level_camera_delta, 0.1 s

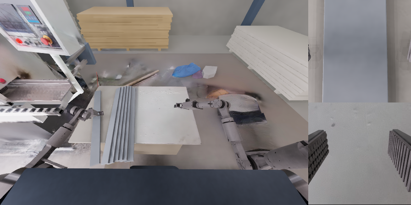R 201 665 528, -42 74 52, 90 42 13, 56. L -493 766 502, -14 88 46, 95 0 30, 81. Base. Head 0 49. Camera 793, 0 76 65, 100 -1 0

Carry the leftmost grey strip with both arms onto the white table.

R449492490496496508501 L498506501500500500500 B500500500
